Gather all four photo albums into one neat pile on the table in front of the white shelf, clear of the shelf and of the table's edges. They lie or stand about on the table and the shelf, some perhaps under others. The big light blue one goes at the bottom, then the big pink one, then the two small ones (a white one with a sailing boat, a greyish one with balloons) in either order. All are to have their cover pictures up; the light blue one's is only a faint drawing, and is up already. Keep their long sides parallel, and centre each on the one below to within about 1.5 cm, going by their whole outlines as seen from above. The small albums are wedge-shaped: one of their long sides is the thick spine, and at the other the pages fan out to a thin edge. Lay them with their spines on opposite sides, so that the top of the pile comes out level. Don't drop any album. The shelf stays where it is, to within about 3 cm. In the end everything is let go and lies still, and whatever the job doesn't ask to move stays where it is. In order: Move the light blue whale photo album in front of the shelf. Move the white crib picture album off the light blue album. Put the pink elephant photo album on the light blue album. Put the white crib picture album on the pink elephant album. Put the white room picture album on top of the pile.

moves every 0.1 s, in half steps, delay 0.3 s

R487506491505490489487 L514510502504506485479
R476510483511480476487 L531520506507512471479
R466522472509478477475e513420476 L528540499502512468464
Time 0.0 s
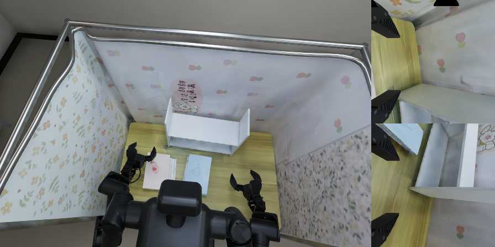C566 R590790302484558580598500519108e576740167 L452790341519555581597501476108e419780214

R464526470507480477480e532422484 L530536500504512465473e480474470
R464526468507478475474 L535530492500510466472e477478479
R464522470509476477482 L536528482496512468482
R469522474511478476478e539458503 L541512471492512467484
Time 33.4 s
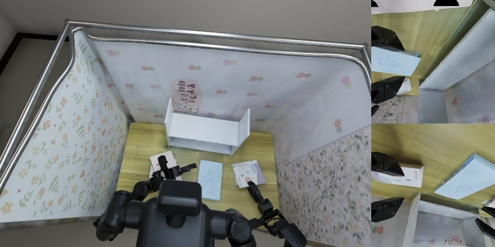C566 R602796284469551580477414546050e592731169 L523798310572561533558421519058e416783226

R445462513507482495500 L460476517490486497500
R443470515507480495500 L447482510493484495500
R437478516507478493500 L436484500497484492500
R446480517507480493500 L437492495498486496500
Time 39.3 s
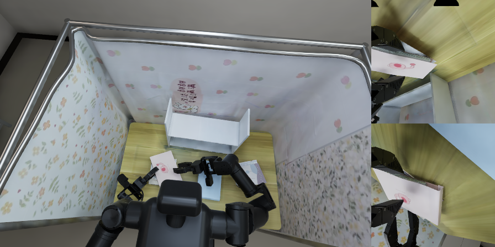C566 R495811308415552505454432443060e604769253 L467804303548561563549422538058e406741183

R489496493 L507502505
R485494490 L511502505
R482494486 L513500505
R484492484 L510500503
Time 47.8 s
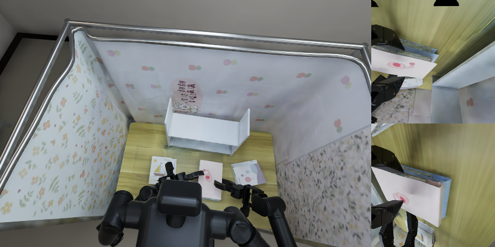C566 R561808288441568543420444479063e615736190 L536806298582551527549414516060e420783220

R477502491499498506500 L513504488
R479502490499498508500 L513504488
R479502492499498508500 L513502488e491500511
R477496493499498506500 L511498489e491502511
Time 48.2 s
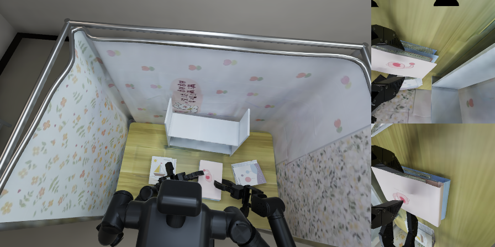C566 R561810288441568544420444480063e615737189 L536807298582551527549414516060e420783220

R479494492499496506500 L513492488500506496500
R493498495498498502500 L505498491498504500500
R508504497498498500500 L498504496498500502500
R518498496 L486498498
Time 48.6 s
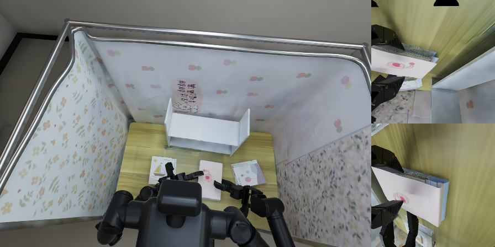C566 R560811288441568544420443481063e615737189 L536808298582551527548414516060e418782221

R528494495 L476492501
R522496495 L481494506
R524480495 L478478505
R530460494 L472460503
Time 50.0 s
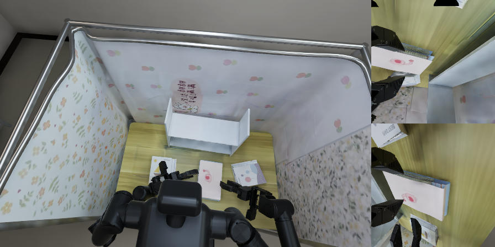C566 R570801284440567544422439487054e613732185 L524800300581549531545413521055e411777217

R550486476495522507495 L435484510495478493495
R551498476503522508500 L434490502495480495495
R555508475507522509500 L429492496498480496500
R553512476507522507500e454494465 L433494494498480496500e491436439
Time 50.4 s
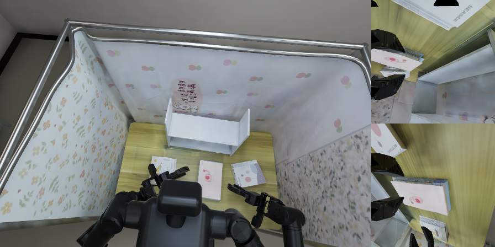C566 R579797280444566549425434502045e607729179 L511796302579545542535411530049e404768207

R550514478507522507500 L432498488500482500500e498430436
R550518476507524507500 L428500484500482502500
R551520476509524509500 L427502480500480502500
R546518480507522509500 L425504481502480502500
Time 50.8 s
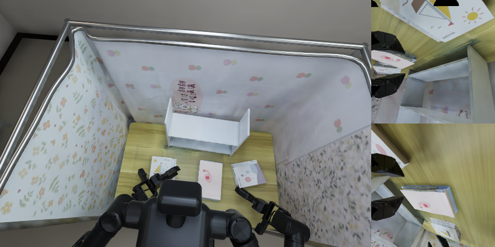C566 R590798275448560561430429509045e598728172 L497794301573543553527410534046e401754196

R543516485503522510500 L427504478500482502500
R541514489505522509500e487500493 L425506479500482502500
R526508495503514506500e495492495 L454504487500488502500e519452472
R517512494499514506500 L454508485498488502500e525456473
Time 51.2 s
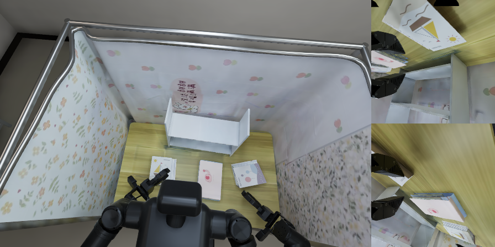C566 R599801271455553572436425516045e592729169 L483793298566542563523410536046e402739185

R524512499499518508500 L440504485502484502500
R530514498499522510500 L429510478500480504500
R527512505495522513500 L431526480500478504500
R521512510494524515500e506500503 L435540482501476506500
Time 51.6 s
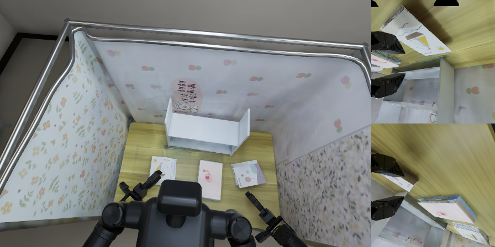C566 R605803270461550577443421523045e590730168 L472793295559540570519409537046e406727179

R518508512495518513500e510494503 L448540484501480506500
R513512507491516513500 L460546487500480504500e510506497
R511510509491516511500 L467552490503480506500e504520500
R509508511495514509500 L478548488502484504500
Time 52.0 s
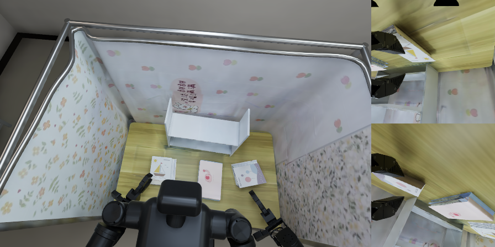C566 R609804272469549582455417533045e589731168 L459798292546541579516409538046e412721175

R509506509497512508500 L481538494502486502500
R505506505497508506500e508492501 L487526495500490502500e491516505
R509508509493512509500e510490501 L496510498e471506513
R511512511491518513500 L504504498
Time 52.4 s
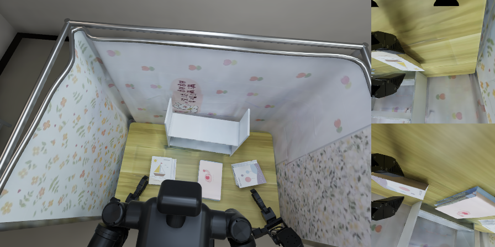C566 R612806274474551582465416541045e590732168 L453807290534541585515409538046e414724175

R511510511493518513500 L502502500
R507508507495510507500
R507506505497508504500 Le479502511
R507506509497510506500 Le475502511
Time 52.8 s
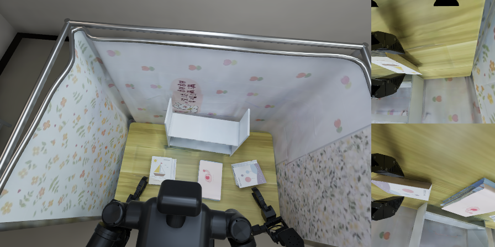C566 R614807276479553582477416548045e591731169 L452809290532541586514409538046e412725176

R507506509495510509500e510490501
R507506509495510509500e510488501
R507510505493510507500
R504506502497508504500
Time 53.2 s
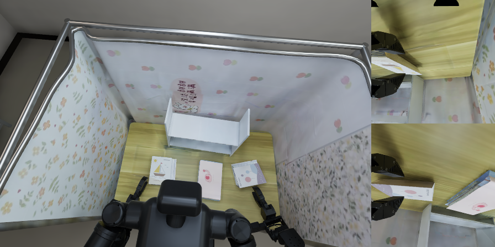C566 R615808278482554582484416551045e591731169 L452809290532541586515409538046e409725177

R500502500
hold
hold
hold
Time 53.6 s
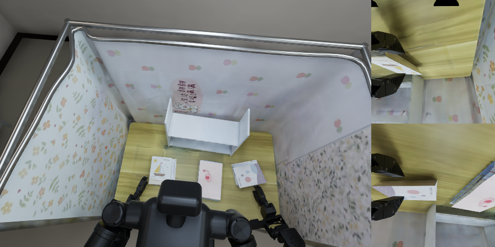C566 R616809279485555582490417554045e592731169 L452809290532541586514409538046e409725177

R496512517
R494520531
R490520535
R494512521
R498510514500500500495
R498512516500500500495
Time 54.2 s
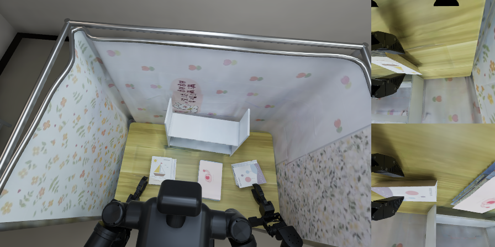C566 R615812283485555582490417555045e593733170 L452809290532541586514409538046e409725177

R496510517
R498510514
R499510512
R499508512
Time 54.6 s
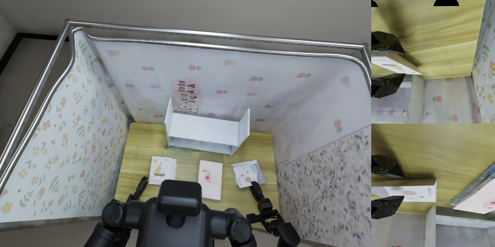C566 R615814286485555582490417554041e594736172 L452809290532541586514409538046e409725177

R499508512
R499508510
R499506506
R500502504498500498460
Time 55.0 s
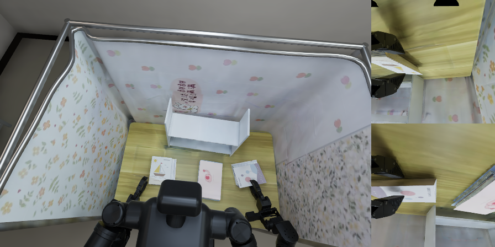C566 R614815288485555582491417554041e594738173 L452809290532541586514409538046e409725177

R500502502498500498460
R500498502500498500470
R500502500500498500473
R500502500500500500473
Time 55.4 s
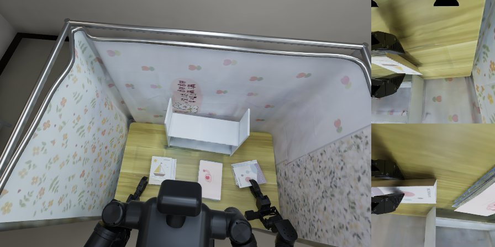C566 R614816289485556582490417555028e595739173 L452809290532541586514409538046e409725177

R500502498500500500474
hold
hold
hold
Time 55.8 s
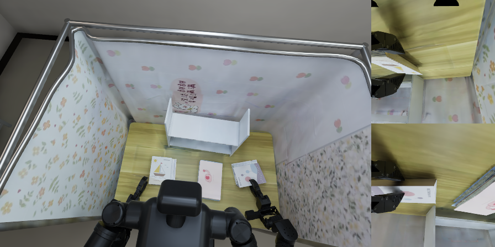C566 R614815289484555582490417554028e595737173 L452809290532541586514409538046e408726178

hold
R496480498498498502490 L513506505500508500500
R490458497498496502490 L525512511500514500500
R471442497497488506490 L524512515500514500500
R457438497495482513490 L520510514500512500500
R455442495495480513490 L517510510500512502500
R453446494495480513490 L522506501500512502500
R449448492496478515490 L527500493500512500500
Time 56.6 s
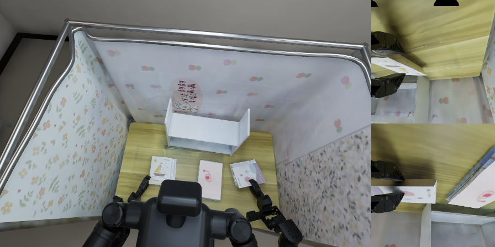C566 R608806288475557579491418556027e598732173 L457811292540541582517409537046e405729180

R455454493497480512490 L529500489500510500500
R453464494501476508490 L537500488500510500500
R444470490507470507490 L547500486500514500500
R445486492515468506490 L549498488500516500500
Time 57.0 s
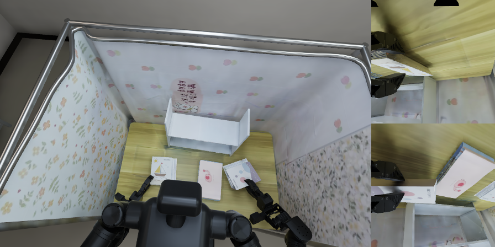C566 R599797286459556572491419558027e604726175 L462812292546541579521409535046e403732182

R451502494518468502490 L547498490500514498500
R451510496522468499490 L548496494502514498500
R451510498526470499490 L548496498502514500500
R454510501524470501490 L546498501500514500500
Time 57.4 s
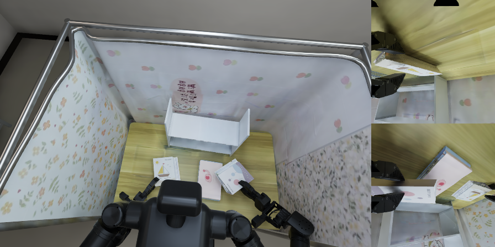C566 R587795283441550564481415549027e608728179 L471812289553541574524409533046e402734183

R454508501524470501490e510540529 L548496500500516498500
R457508507520468498490e526516535 L551494504502516500500e507530507
R454506505513466494490 L551494508502514500500e513536507
R457502513509466493490 L548494512502512498500
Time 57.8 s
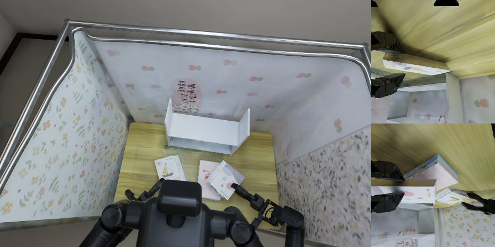C566 R578799281428540557471409529027e609738185 L481812288561541568527409531046e401739186

R460498517505466491490 L546494515502514500500
R465494524499464488490e570464582 L514490498500510500500
R467496528494464487490e578448599 L482482486
R480496515497478492490e539478560 L480488486e489470493
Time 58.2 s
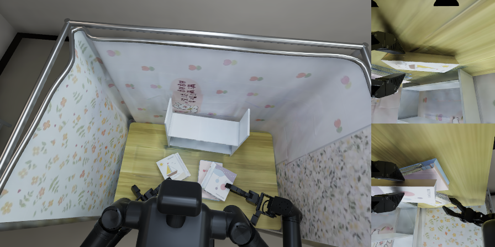C566 R570801282419542540461409516027e617739194 L490812290568541561531409528046e401743188

R483498512495482491490 L472496503497500506500
R490496513495488495490e519494540 L479496509e485488506
R486490520497484494490 L475494511497502504500
R486496516495484495490 L475498507495502505500
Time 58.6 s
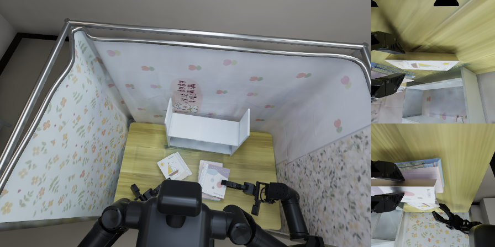C566 R566802285417551523451414512027e627734209 L487810289568542560532409528046e398741189

R488498516500488496490 L471498513499502506500
R495506507 L477498513497502506500
R496506502500498500490 L479498511497502506500
R495504505e508482519 L485496508
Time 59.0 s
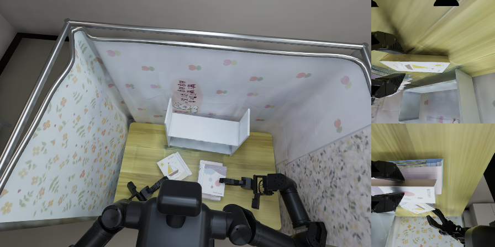C566 R564802288417555514446416509027e631731218 L482810291567546558535411530046e394739192

R495502507500498500490e508482519 L487500506498502502500
R496502498 L489500505
R496502502500498500490 L489498507498502504500
R497500504 L491500505
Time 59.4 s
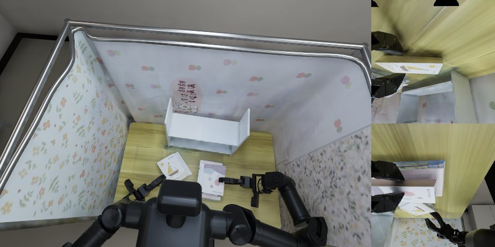C566 R563804288418555513445417508027e632729221 L478810293567549556537413532046e391738194

R497500504500498500490 L491498505498502502500
R497498504 L494500503
R497494506
R497494504
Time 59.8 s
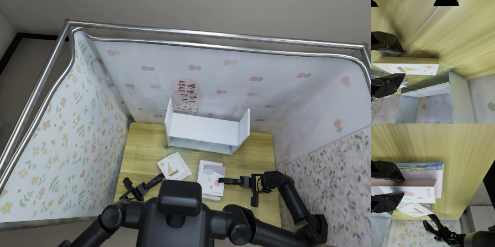C566 R563805288418556511444417508027e632728223 L476810294566551555539414533046e390737195

R497494504
R497494504
R497494504
R497494504
R497494504
R497494504
R497494504
R498496502
hold
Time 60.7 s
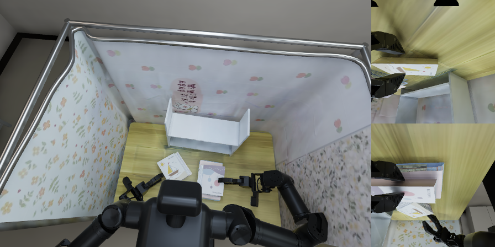C566 R563805288418556511445417508027e633727224 L476810294566551555539414532046e389737196

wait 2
Le524506479
Le546514460
L495498505e555520457
L495500507e558522461
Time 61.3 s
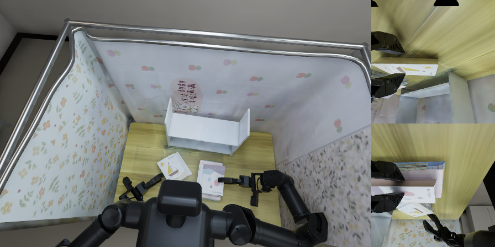C566 R563805289418556511445417508027e633727224 L477810294567551554540414533046e392738194

L495502507e560524465
L495502507e561524471
L495502507e563524472
L495500507e564526476
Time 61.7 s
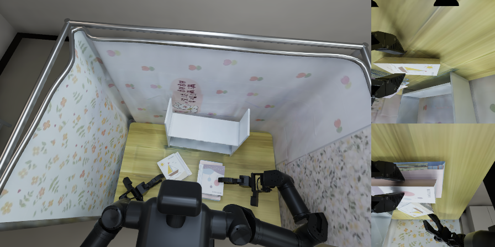C566 R563805289418556511445417508027e633727224 L477809293567551554539414533046e403742186

L495500507e566526482
L495502507e567526486
L495502507e567528490
L495502507e568528494
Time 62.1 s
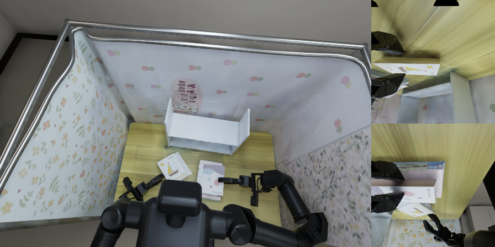C566 R563805289418556511445417508027e633727224 L477809293567551554540414532046e416747182

L495502507e568528498
L495500507e553522502
L495500507
L497502504
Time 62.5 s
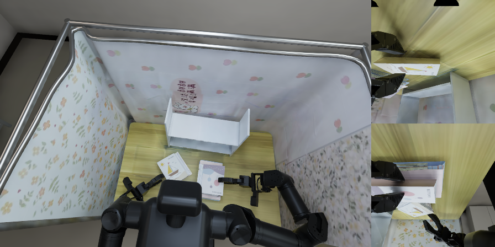C566 R563805289418556511445417508027e633727224 L477809293567551554540414532046e427752180

hold
hold
hold
hold
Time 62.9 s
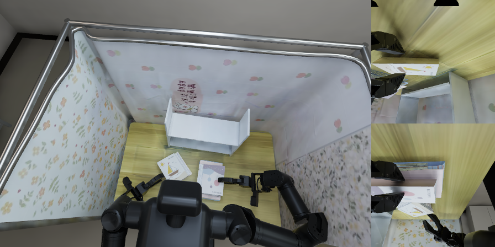C566 R563805289418556511445417508027e633727224 L476810294566551555540414532046e431755181

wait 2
R500506500 L507506507500502500500
R502512500502498502490 L516510514500504500500
R504516500 L522512517500506500500e449518524
R504518500 L522512517498508498500e433514528
R502512500 L526514513498510498495
R502508500 L522514517500508500495
R504506500500498498514 L522514519500506500495e452518534
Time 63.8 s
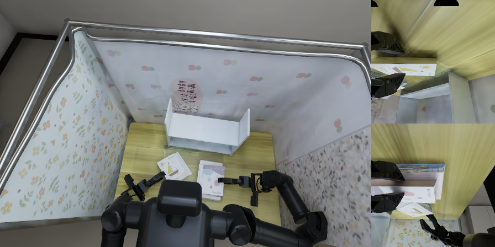C566 R563807289417554511446416506027e633727225 L479812297568552552541414532046e426758184

R504506500500500498514 L522514519500506498500e442514537
R504506500500500498512 L517508506498506498500
R502506500500500498506 L506502501
R522494495 L502500498500500500460
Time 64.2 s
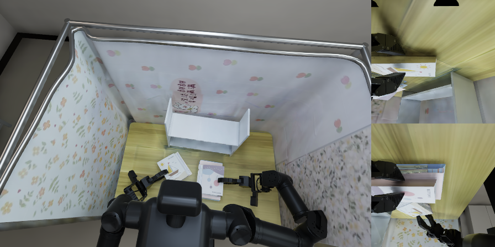C566 R563807289417554511446416506034e633727225 L483815302571551549542414530040e419762190

R543482493 L502500498500500500460
R554486498 L502500498500500500471e475492507
R550496500 L502500498500500500473e469490508
R542502499 L503498496500502498473
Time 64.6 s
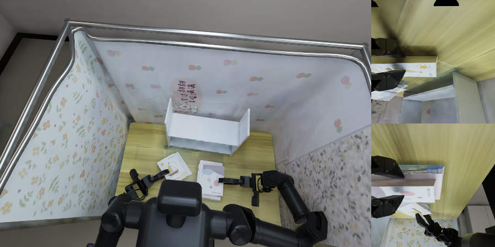C566 R566805288417554510446416506040e633727224 L484815302571552548542414530027e415762192

R524504499 L503498496500502498473
R510506499 L504498498
R504506498
R504506498
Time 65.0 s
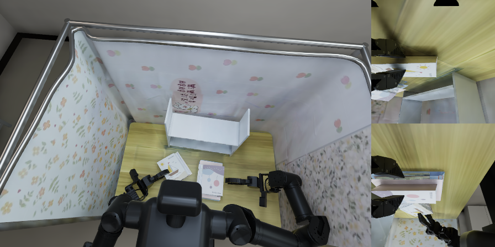C566 R574803288417554511446416506040e632728223 L484816302571551548542414530027e412761193

R504506498
R504506498
R504506498
R504506498
R502504498
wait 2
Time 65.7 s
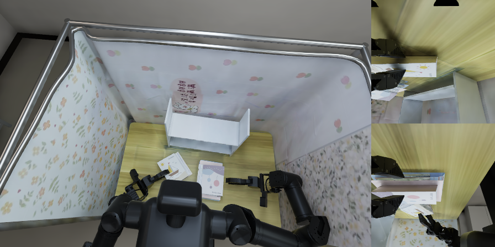C566 R574804288417555511445416506040e633727223 L484816302572551548542414530027e412761193

hold
R511510505 L504480498
R519518510 L507458495
R522520512 L521444489507498495490
R520516512 L534444484513496492490
R517514510 L538450479511496493490e506462467
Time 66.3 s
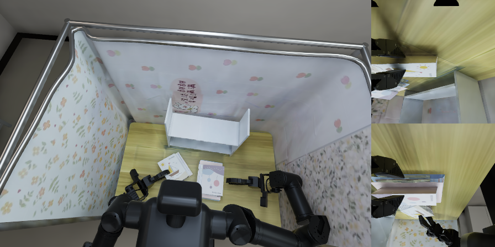C566 R576806288417555511446416506040e633727224 L485812301572551547542414530027e412759191

R517514508 L542450479511498493490e495464476
R517514508 L551452474511500493490
R517514510 L551452476511500491490
R511508507 L556462483509504493490e494496501
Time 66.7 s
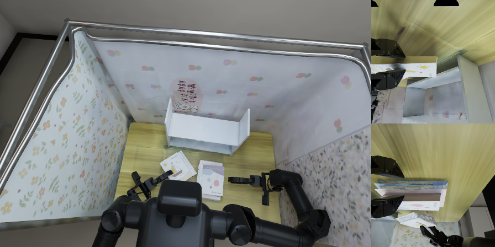C566 R580809290417555511446416506040e634724229 L492801298573543553537410522027e415755186

R504502502 L563472486505510495490e482518520
L561476489506512497490
L562484497506516499490
L570494500504520502490e498564553
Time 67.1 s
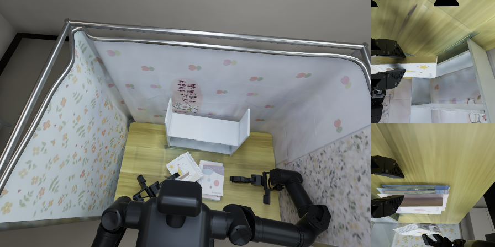C566 R582811291417555510445417506040e634723231 L504794293576537553534407516027e415754185

L571496502504520502490e497568563
L573498501502524502490
L573502501500526502490
L559500507502522502490
